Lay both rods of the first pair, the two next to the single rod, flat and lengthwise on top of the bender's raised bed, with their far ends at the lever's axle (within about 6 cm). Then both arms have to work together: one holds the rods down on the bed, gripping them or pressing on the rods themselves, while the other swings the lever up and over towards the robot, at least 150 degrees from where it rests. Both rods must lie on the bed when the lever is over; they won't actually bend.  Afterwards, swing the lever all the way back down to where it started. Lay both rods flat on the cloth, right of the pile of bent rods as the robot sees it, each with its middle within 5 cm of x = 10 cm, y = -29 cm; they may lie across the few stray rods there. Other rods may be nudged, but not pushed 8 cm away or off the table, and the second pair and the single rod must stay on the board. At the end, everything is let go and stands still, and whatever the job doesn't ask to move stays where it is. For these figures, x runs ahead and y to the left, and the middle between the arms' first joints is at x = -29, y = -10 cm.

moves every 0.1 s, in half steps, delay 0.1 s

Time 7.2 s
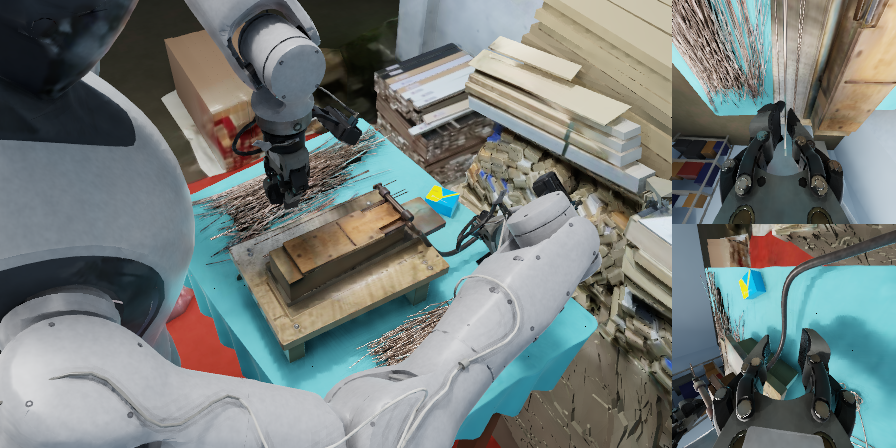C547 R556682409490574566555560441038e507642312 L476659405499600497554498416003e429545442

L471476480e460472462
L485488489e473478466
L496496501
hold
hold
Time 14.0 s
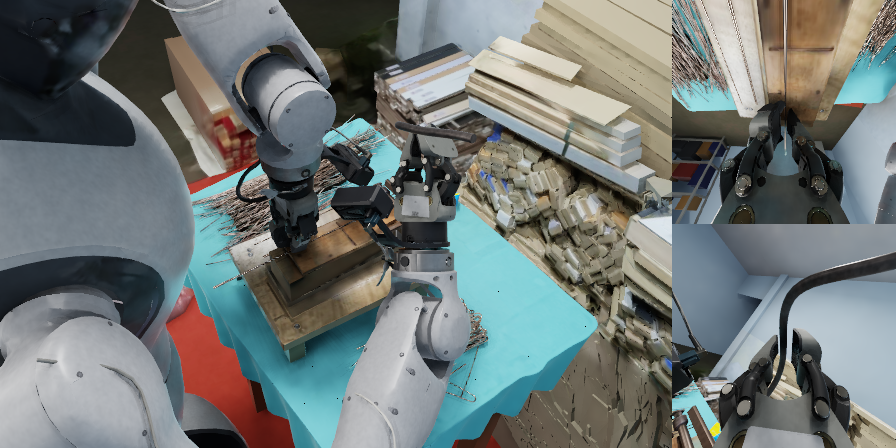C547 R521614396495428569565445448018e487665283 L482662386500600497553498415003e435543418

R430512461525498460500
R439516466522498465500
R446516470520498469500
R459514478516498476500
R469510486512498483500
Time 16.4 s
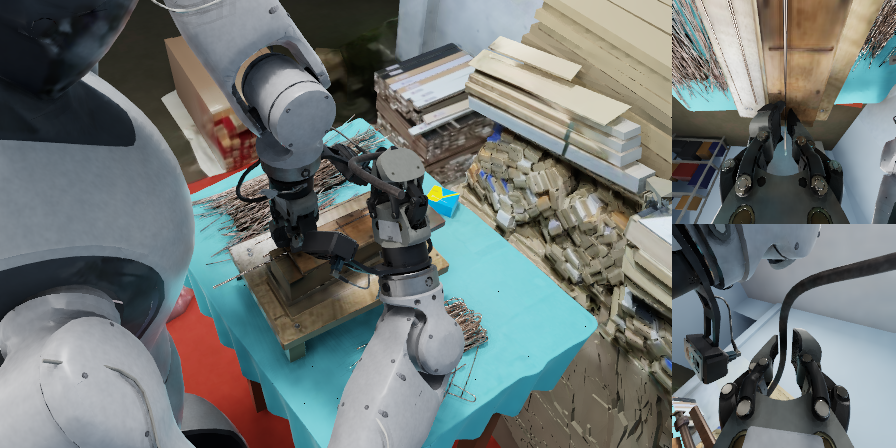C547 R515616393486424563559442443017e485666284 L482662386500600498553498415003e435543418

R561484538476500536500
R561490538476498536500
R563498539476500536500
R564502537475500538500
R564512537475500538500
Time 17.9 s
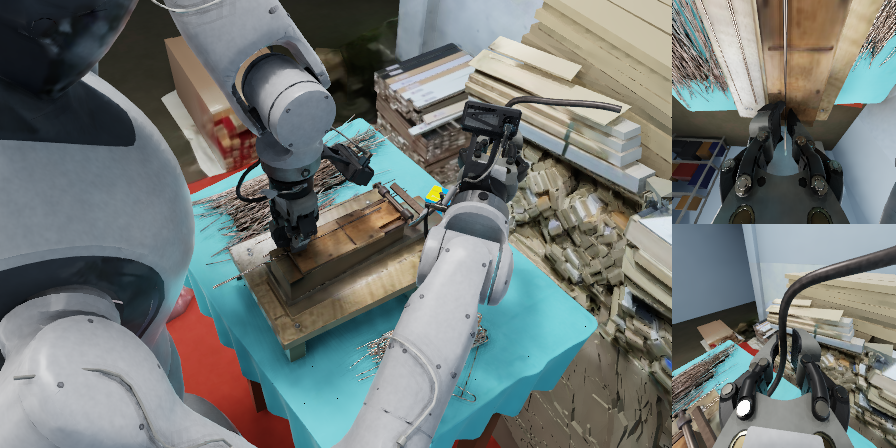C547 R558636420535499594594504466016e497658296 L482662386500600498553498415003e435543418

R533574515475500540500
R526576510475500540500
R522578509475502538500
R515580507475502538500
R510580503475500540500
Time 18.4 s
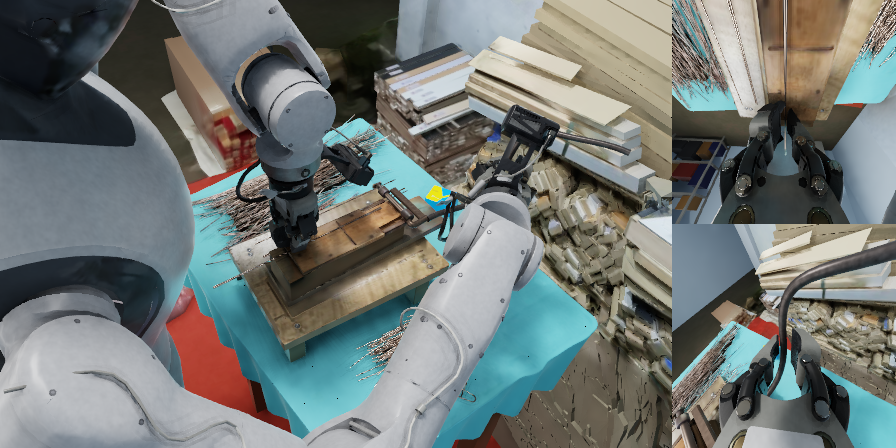C547 R564656423529532590587530461016e500654305 L482662386500600498553498415003e435543418

R503580499475500540500
R497580495475500540500
R490578493475500540500
R487578489475502540500
R480576485475502540500
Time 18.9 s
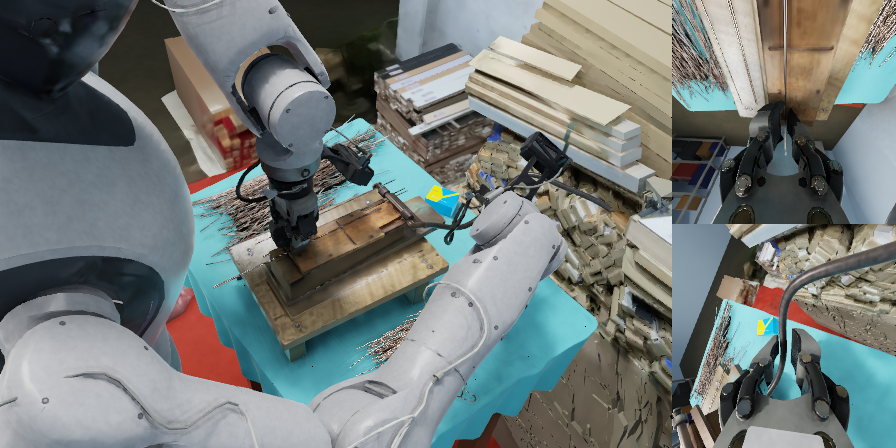C547 R562676422512559580572550453015e503650314 L482662386500600498553498415003e435543418

R474574483475500540500
R473564481478500535500
R474552481480500531500
R478540485484502524500
R483530488488502517500
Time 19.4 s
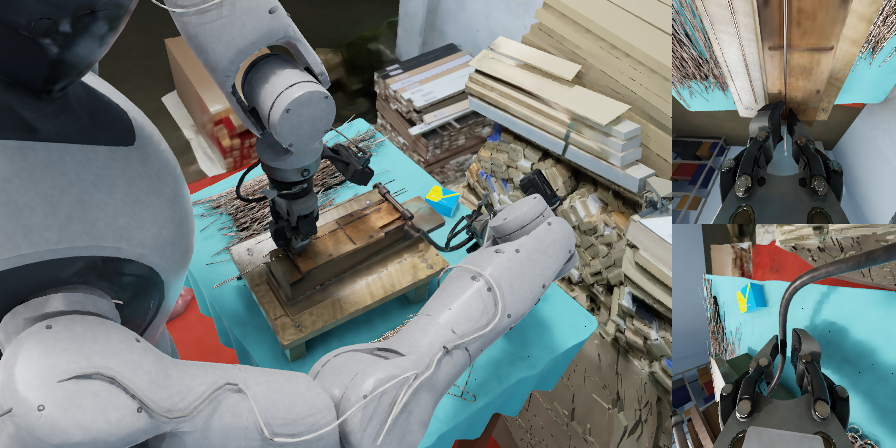C547 R555690418491573567556560442016e503645321 L482662386500600498553498415003e435543418

R492516493495500509500
R499510497
R499510497
R499508497
R499508497
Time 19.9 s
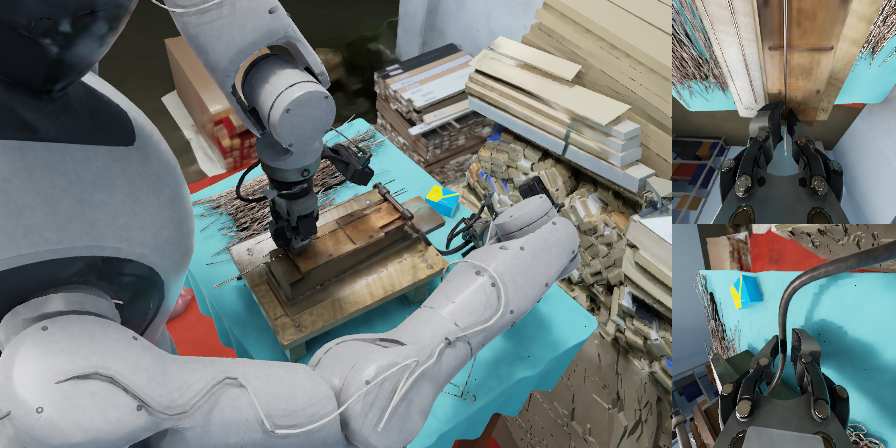C547 R554691417488574566553561441015e504644323 L482662386500600498553498415003e435543418

R499508497
R499508497
R499508497
R499508497
R499508497
R499508497
R499508497
R499508497
R499508497498500499522 L501478496
R499508497498500499522 L502456494
R501490484499502502515 L532446472494502494498
R505468470 L559448452487502488498
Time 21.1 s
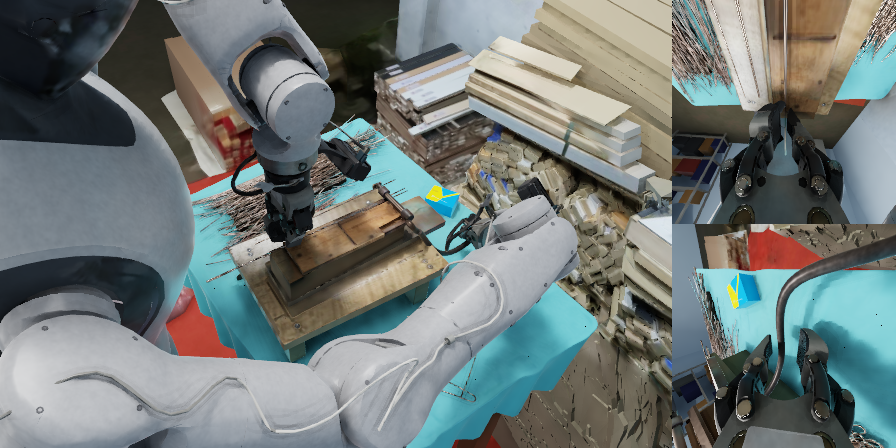C547 R554692416488575565553560440036e504644321 L482657384499600497553498415003e435543419

R514442448 L579474435480502485498
R519426433 L589498425478504485498e545524491
R529428417 L589514423477504486498e559536492
R533438408e520476423 L590516422477504486498
R538452399e519472420 L587530425481502488498
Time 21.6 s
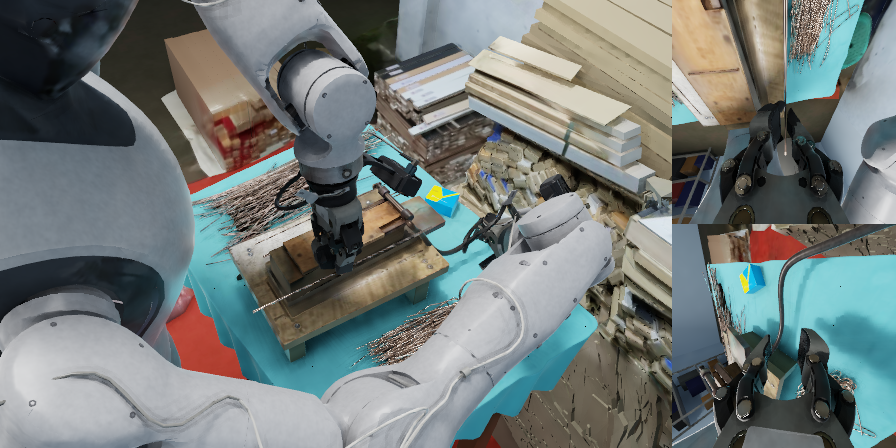C547 R557676401487574566552562442036e507643308 L502656366510597478548476416003e444549417

R543464390 L584540428482502490498
R541468391 L576556434485502493498e581578503
R540466393 L575566442492500493498e580590506
R542464394e505462437 L566576439491500495498
R542464394e507456439 L563580440490500497498
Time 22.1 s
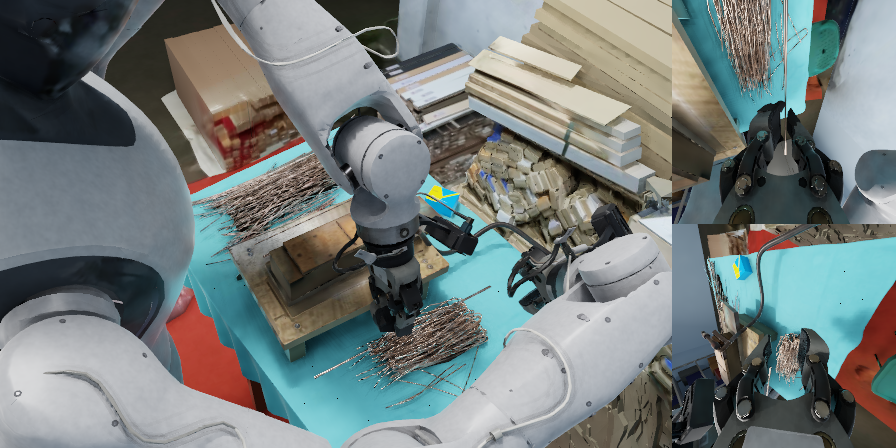C547 R565667375487574566553562442036e509636293 L520671350516593468545464418003e461567415

R544468388 L550588461495500496498e554604496
R541468391 L535592475e546606513
R538470401 L516578484
R538474405 L510560495
R530480426 L510538503e513546519
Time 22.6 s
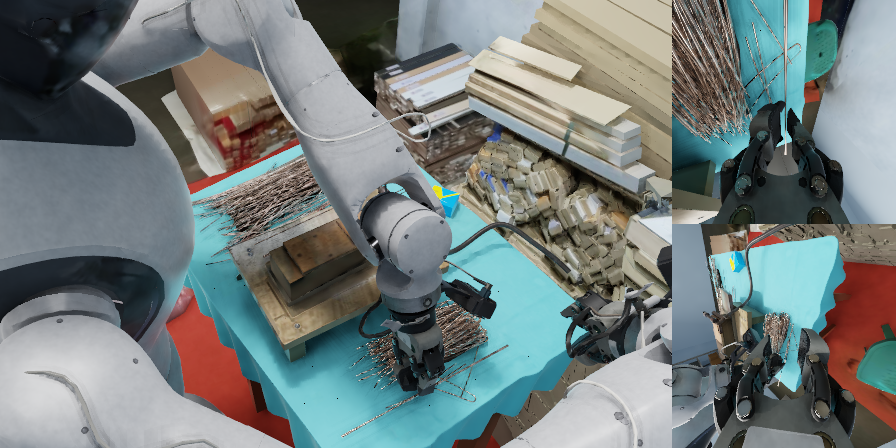C547 R574660351487574566553562442036e510624281 L526692343516592465544462419003e471588414

R523484442 L511524506e511540526
R512492468 L511514499
R507498485 L510512501
L511506504
Re499488496 L511500504e503512511
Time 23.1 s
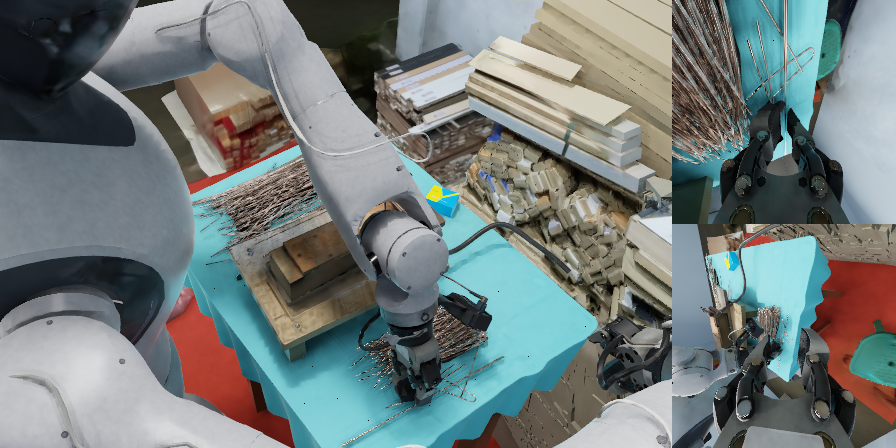C547 R577658344488575565553560440036e510617279 L526697343516592465544462419003e473594416

Re499488496 L513496506e502508513
R502500494 L511494504
R501498496 L511496504
L511496504
L511496504
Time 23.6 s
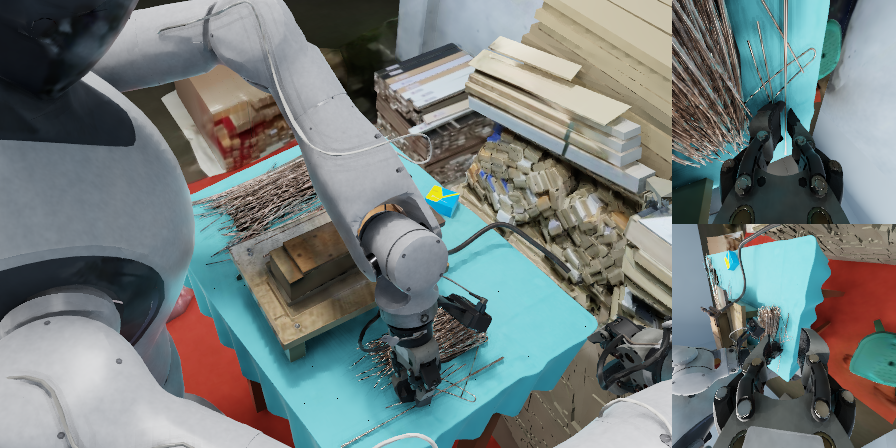C547 R577658344489575566553561440036e510616278 L526697343517592465544462419003e473596417

L511494504
L511494506
L511494506
L511496504
L511496504
L511496504
L511496506499498497514
L511496506499498497512
L507496504500498500508
L504496501
L506496500
L506496500
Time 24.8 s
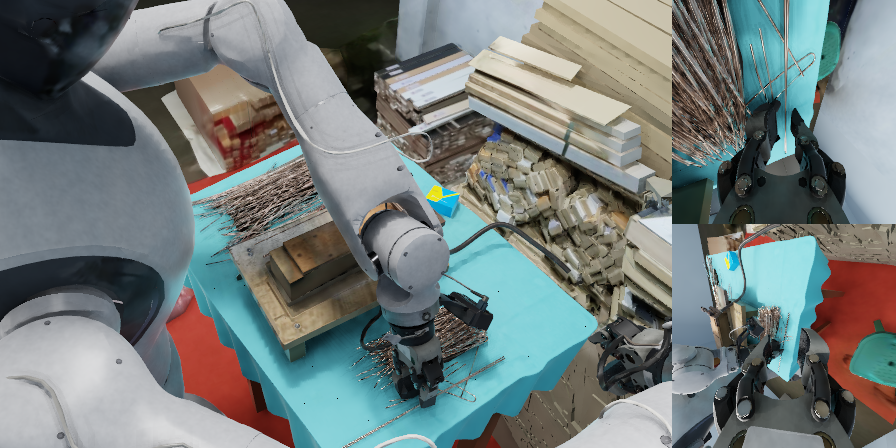C547 R577658344489575566553561440036e510616278 L527697344517592465545462419013e473595418

L501480509
L497462516
L496428526499500497522
L492406533499500497522e483448562
L491404535501498498531e478450562
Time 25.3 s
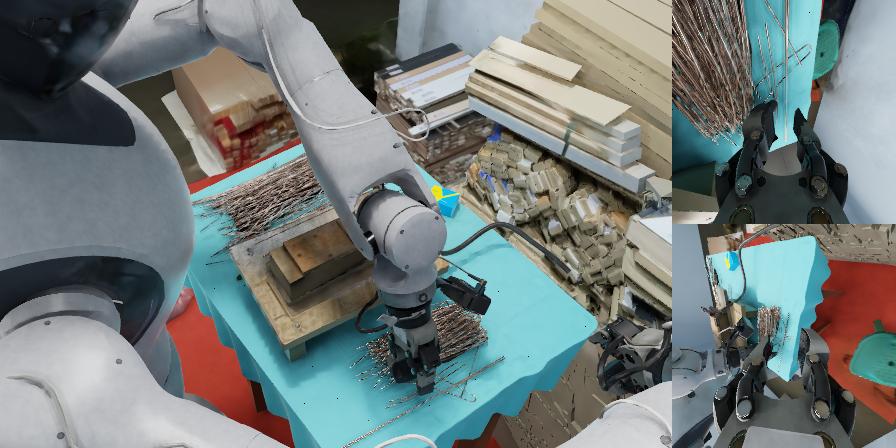C547 R577658344489575566553561440036e510616278 L524685348516593466544462419032e471588423

L493412527499498497520
L494434519499500497519
L497452516499500497510
L499476508500500500505
L503488503
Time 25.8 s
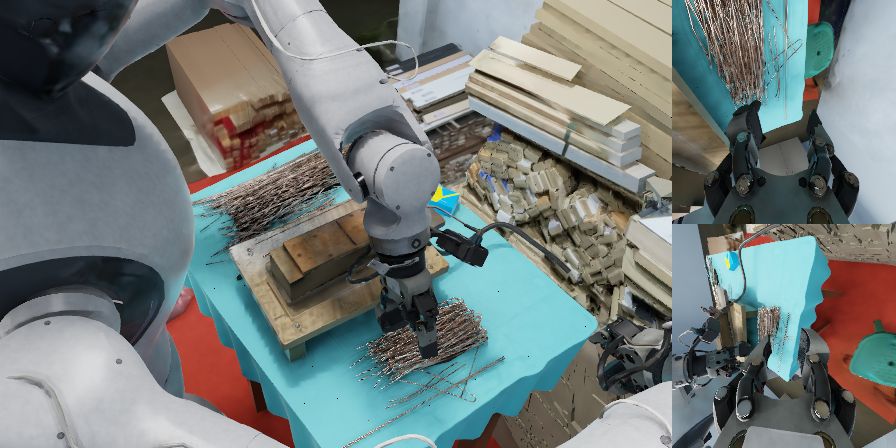C547 R577658344489575566553561440036e510616278 L522672353517592465544461419059e467580431

L506496502
L506496502
L506496502
L506496502
L506496502
L504498501
hold
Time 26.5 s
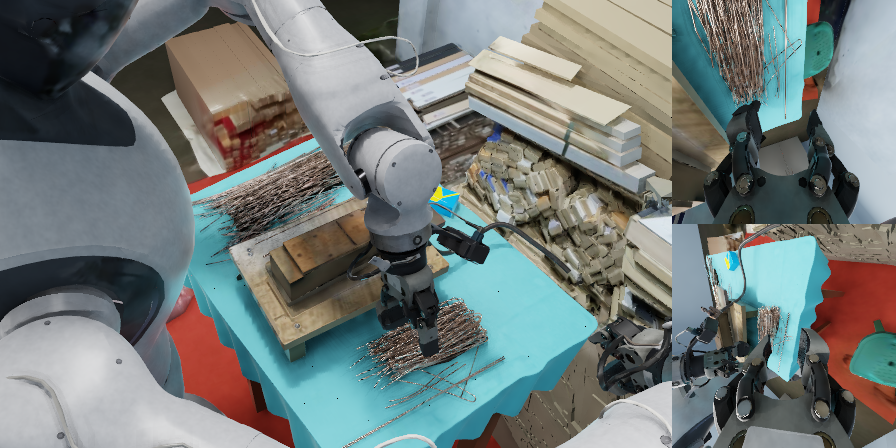C547 R577658344489575566553561440036e510616278 L522671353517592465545461419059e467579431

hold
hold
hold
hold
hold
